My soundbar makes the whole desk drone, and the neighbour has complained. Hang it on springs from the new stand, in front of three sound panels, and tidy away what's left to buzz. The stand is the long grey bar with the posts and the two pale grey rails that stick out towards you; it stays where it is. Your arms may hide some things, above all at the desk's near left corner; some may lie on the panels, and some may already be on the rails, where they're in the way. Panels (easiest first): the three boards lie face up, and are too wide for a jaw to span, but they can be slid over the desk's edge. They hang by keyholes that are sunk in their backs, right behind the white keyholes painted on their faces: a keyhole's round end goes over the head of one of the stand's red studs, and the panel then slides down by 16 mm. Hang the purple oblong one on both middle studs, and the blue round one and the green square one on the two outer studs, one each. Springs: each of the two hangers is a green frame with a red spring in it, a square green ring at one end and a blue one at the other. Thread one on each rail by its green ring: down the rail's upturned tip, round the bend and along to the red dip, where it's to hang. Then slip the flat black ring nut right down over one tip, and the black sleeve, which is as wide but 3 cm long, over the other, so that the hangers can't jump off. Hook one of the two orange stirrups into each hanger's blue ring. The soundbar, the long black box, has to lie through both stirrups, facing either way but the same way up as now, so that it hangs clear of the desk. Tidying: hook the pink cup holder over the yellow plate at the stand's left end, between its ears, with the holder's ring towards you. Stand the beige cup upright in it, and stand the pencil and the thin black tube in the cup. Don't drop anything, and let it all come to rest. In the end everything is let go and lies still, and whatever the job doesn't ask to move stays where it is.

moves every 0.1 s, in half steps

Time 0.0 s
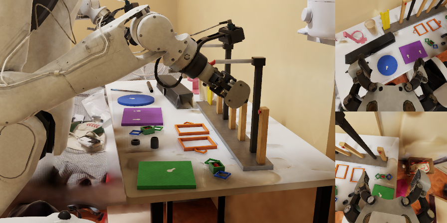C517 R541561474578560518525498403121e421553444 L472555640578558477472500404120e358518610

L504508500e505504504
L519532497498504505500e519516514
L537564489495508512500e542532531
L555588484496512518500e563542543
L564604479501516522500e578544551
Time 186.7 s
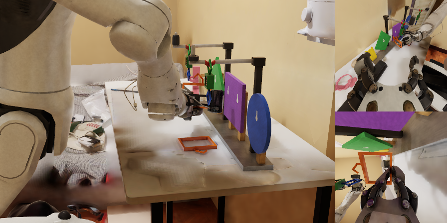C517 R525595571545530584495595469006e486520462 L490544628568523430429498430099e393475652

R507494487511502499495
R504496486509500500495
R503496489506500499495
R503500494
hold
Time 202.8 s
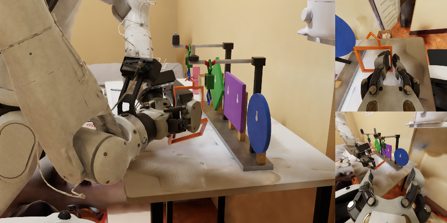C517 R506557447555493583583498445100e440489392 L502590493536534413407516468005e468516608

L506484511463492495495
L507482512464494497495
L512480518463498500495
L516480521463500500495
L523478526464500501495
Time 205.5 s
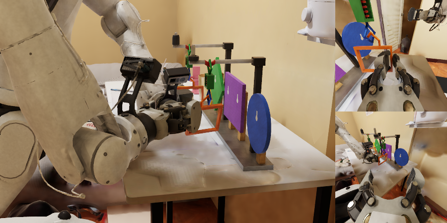C517 R506557447555493583583498445100e440489392 L514583503538492408408501462005e460528604

L502506499
L499508498
L500510500
L500512500
L499508498
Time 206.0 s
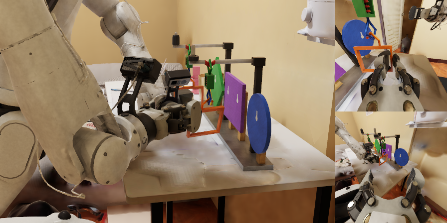C517 R506557447555493583583498445100e440489392 L515584503539491408408501461005e459529603

L496504497500500500519
L496502497500500500519
L496502497500500500516
L496502497
L496502497
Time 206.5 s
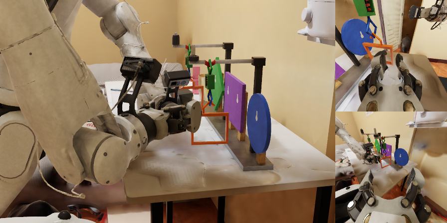C517 R506557447555493583583498445100e440489392 L514585503539491408408500461023e459529602

hold
hold
hold
hold
hold
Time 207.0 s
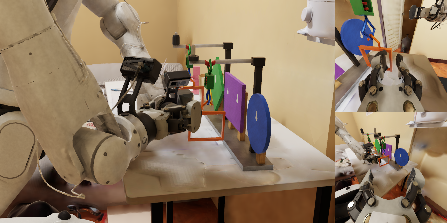C517 R506557447555493583583498445100e440489392 L514585503539491408408500461023e459529602

hold
hold
hold
hold
hold
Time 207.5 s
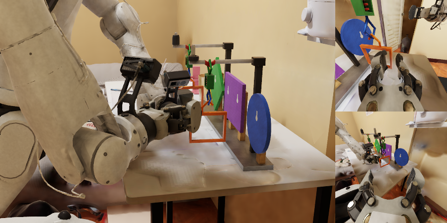C517 R506557447555493583583498445100e440489392 L514585503539491408408501461023e459529603

hold
hold
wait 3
L490502524
L480504550
L467506564505502502500
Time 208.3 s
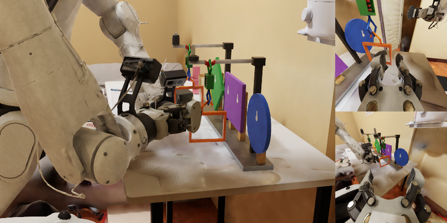C517 R506557447555493583583498445100e440489392 L511586508538492408408501462023e458528607

L455504559506506503500
L459498545505506502500
L455496543508508502540
L449494544511512503540
L446496550514512504540
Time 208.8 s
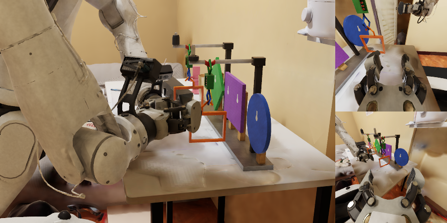C517 R506557447555493583583498445100e440489392 L498586520531500405405501469061e455521621

L465496533508508502540e483478544
L471494539511506503531e479474546
L469494551516506505517
L462494564518508504500
L475492541511506503500
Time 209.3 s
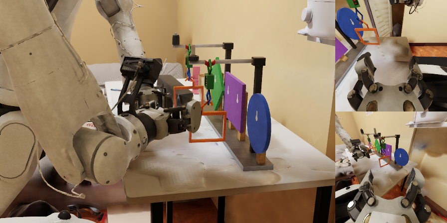C517 R506557447555493583583498445100e440489392 L489585532524513404403502476097e451512633

L484494545514504504500
L483496560520504503500
L484496575523504504500
L490494549513502502500
L497494549514502501500e469470531
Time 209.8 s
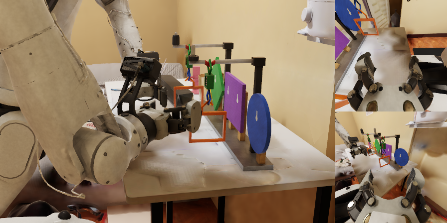C517 R506557447555493583583498445100e440489392 L485585545519527406402502480097e446502642

L495498562521502505500e462464535
L506494577523500504500
L504492548514500501500
L505494550516500500500
L502496563520500503500
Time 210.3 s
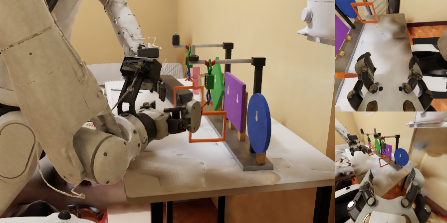C517 R506557447555493583583498445100e440489392 L484585560517544412402502482097e438494648

L511496578524498503500
L507496551515500503500
L511494549514500501500
L510500563520500503500
L515498576524498503500
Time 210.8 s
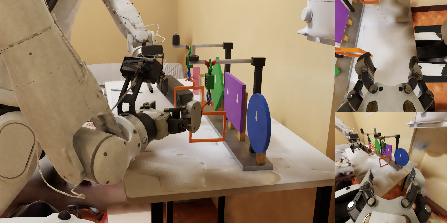C517 R506557447555493583583498445100e440489392 L486586576515559421402502483097e432487652

L511496549517498502500e471490509
L513496548516498500500e474494507
L513498561520498503500
L516498575523498504500
L516494550514498501500
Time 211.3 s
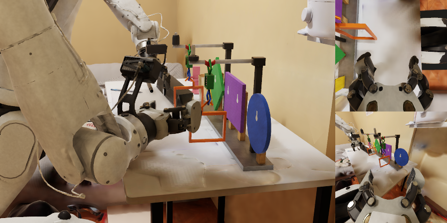C517 R506557447555493583583498445100e440489392 L488586590514572432402502482097e427484653

L516496550517498502500
L517498564523498504500
L523496574524498503500
L517496548514498501500
L518496549514498501500
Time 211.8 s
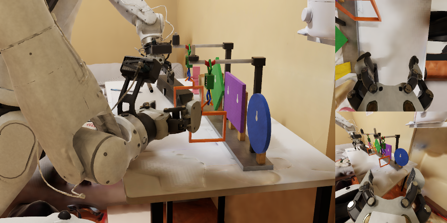C517 R506557447555493583583498445100e440489392 L491587604512583445402502482097e425482654

L517498564521498505500
L522496577524498503500
L517496548514498501500
L515498549514498501500
L516500562521498505500
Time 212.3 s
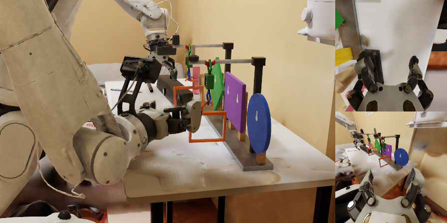C517 R506557447555493583583498445100e440489392 L493587617509590458402501481097e426481654

L523498574525498504500
L518496545514500501500
L516496546514498501500
L516500562521498505500
L522500573523498505500
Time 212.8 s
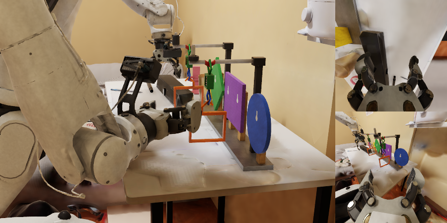C517 R506557447555493583583498445100e440489392 L497588635506597478402501480097e429481653

L514498547515500503500
L513498548515500503500
L514502563521498505500
L518502574523498505500
L511500549515498506500
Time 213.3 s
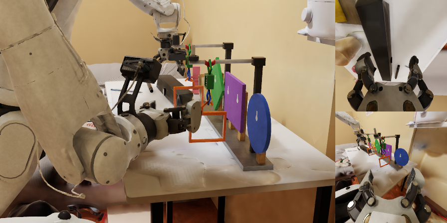C517 R506557447555493583583498445100e440489392 L501589650502600494402500479097e434481651

L513500548515498503500
L515500560519498506500
L514500563519498506500e538490486
L510502552516498505500e533488486
L508498544515500503500
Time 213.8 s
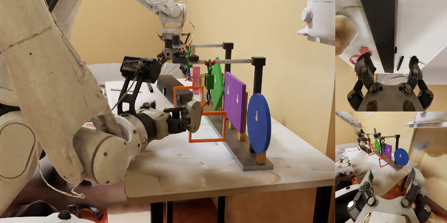C517 R506557447555493583583498445100e440489392 L503589663498600508403500478097e441480649

L509498534513500502500
L508500527508500502500
L505500522505500502500
L502500520505498502500e519488489
L501500515e521484488
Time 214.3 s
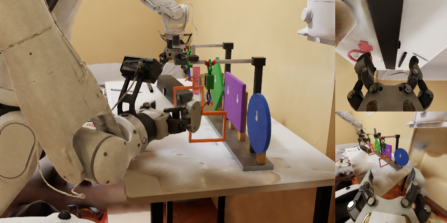C517 R506557447555493583583498445100e440489392 L505589669496599514403500477097e445479647

L504496516505500502500
L503498514
L503500510504500500500
L501500511
L501500506e519488489
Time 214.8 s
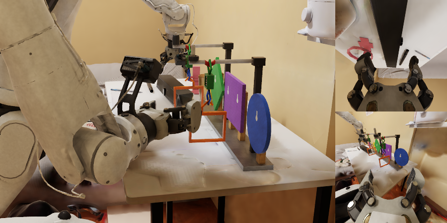C517 R506557447555493583583498445100e440489392 L505589671496598517403500477097e447478646

Le518486490
L501496506
hold
hold
hold
L502526504501500502500
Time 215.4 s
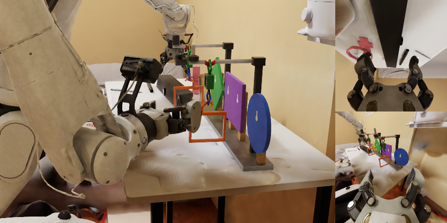C517 R506557447555493583583498445100e440489392 L506590672496598518403500477097e450478644

L501550506
L495548507
L495540507
L500536504
L499532503
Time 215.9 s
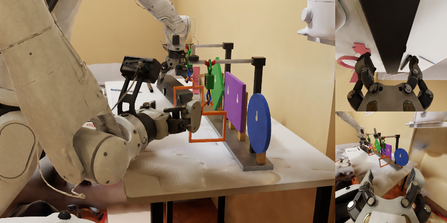C517 R506557447555493583583498445100e440489392 L506600673495598518403499477097e454484641

L497526504
L499522503e517508486
L500512500e516502487
L497508504
L499508503
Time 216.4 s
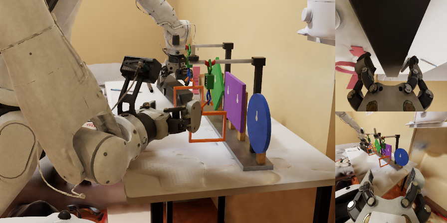C517 R506557447555493583583498445100e440489392 L506604674495598518403499477097e457487638

L498512501
L498512501
L498512501
L499510498
L499508498
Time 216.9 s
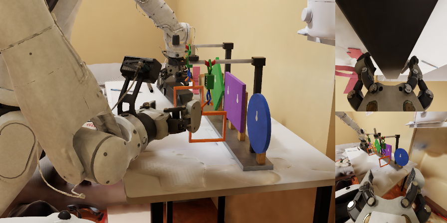C517 R506557447555493583583498445100e440489392 L505607674495598519403499477097e458489637

L501504497499498498460
L501502497500498500460e508496493
L499500498500500500460e508494493
L501498502502502499460
L498500501500500500460
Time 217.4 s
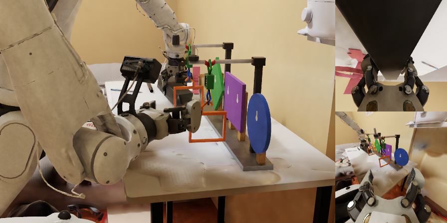C517 R506557447555493583583498445100e440489392 L506607674495598518403500477071e459488636

L498500501500498500460
hold
hold
hold
hold
L500478500
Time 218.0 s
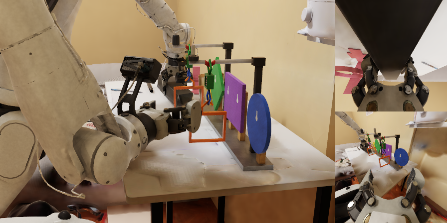C517 R506557447555493583583498445100e440489392 L505607674495598518403500476070e458487637

L500454500
L488442479499504498460
L479442457499508494460
L469464435496510493460
L471478431496510493460
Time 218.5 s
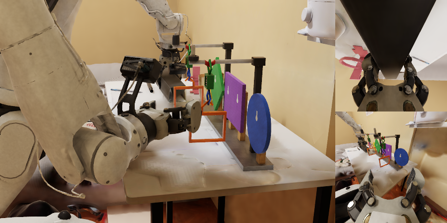C517 R506557447555493583583498445100e440489392 L499597665498598518402502481068e450475644

L467486431497510495490
L479490454498506496490
L484492454496506497490
L482490446498506496490
L471490431499508498490
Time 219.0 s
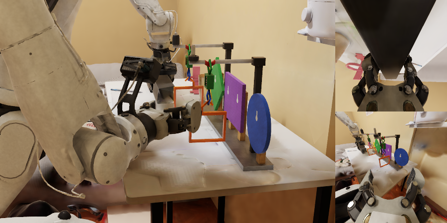C517 R506557447555493583583498445100e440489392 L492595652501598517401504487068e443471647

L482490451499506498490
L484490450497506499490
L483490443499506498490
L477490428499508498490
L485492451499506498490
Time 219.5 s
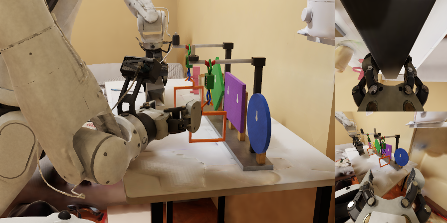C517 R506557447555493583583498445100e440489392 L486593638502599517400504492068e440469648

L486492450498506501490
L484490442500508500490
L481490424500510500490e503506501
L489492447499506498490e501508502
L489494447497506499490
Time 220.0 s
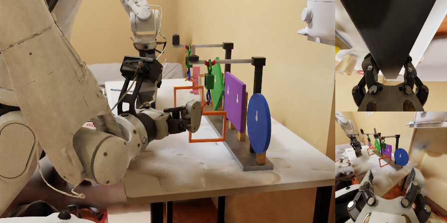C517 R506557447555493583583498445100e440489392 L481592625503599517400503497068e441470648

L485492440501506502490
L483490423499510503490
L491492446498508501490
L490494448498506501490
L489492438501506502490
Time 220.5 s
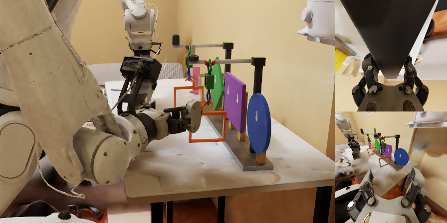C517 R506557447555493583583498445100e440489392 L477590611501598517400501501068e448470645

L484490422499510503490
L491494446501508502490e525514487
L492496448501508502490e525516484
L489494435499508503490
L488492420499510503490
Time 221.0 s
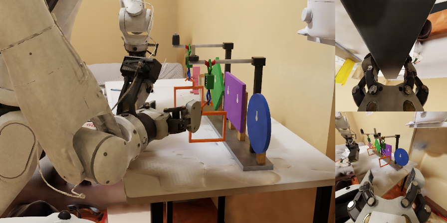C517 R506557447555493583583498445100e440489392 L474589596499598518400498507068e457472638

L495494446501506502490
L494494444499506503490
L494494435499508503490
L493494421499510503490
L496496447501506502490
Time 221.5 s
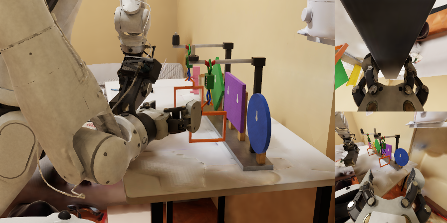C517 R506557447555493583583498445100e440489392 L471588581497598519401495512068e467475628

L500496445500506500490e527520467
L501494436501506502490e533522457
L496494418497510504490
L501496444498508501490
L502496446501506502490
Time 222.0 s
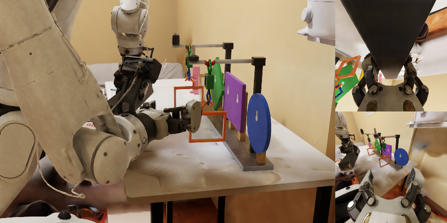C517 R506557447555493583583498445100e440489392 L470587567496598520402492518068e475479617

L506496435504506503490
L507496416499508503490
L506496444498506501490
L510498447500506500490e519492444
L513498436501508502490e522490428
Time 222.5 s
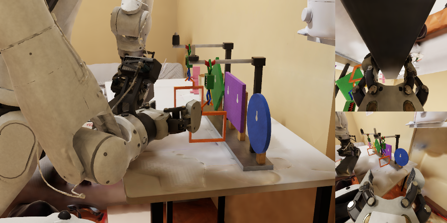C517 R506557447555493583583498445100e440489392 L471587552494597522403489522068e480481603

L519498423500510500490
L517498447499506498490
L520500450499506498490
L529502441500508500490e507496439
L537502427497510499490e506494428
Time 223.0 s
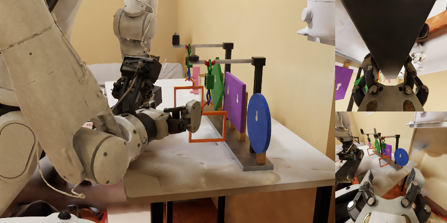C517 R506557447555493583583498445100e440489392 L476587537495597522405489529068e483481589

L529500452498508496490
L540504469499506494490
L553510468496508493490
L558512468496506493490
L544508476497504495490
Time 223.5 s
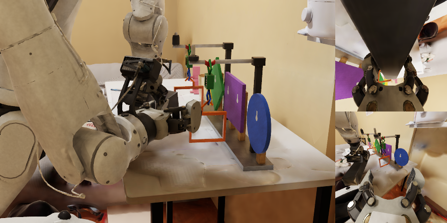C517 R506557447555493583583498445100e440489392 L487589529501598520406494535068e483482581

L536508482497504495490
L531506490497504495490
L526506493
L519504494498502496490
L517502493
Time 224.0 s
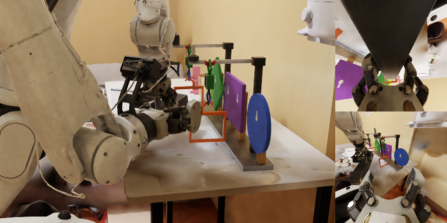C517 R506557447555493583583498445100e440489392 L493591527505598519407497537068e483483579

L513502495499502498490
L513502495
L511502496499502498490
L511502496
L511500496498502496490
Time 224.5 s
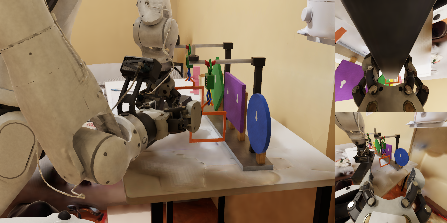C517 R506557447555493583583498445100e440489392 L496592527506598518407499538068e483484579

L509500495
L504500498
hold
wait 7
L511498508500498500490
L519496517501494502490
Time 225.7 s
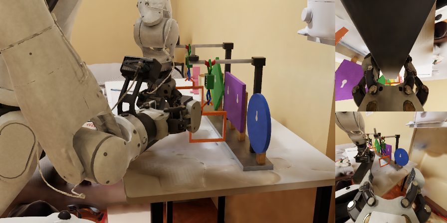C517 R506557447555493583583498445100e440489392 L498592527506598517407499538068e483484579

L525496525501490502490
L525498525500490500490
L525498525500490500490
L523498526501492502490
L524498528501490502490
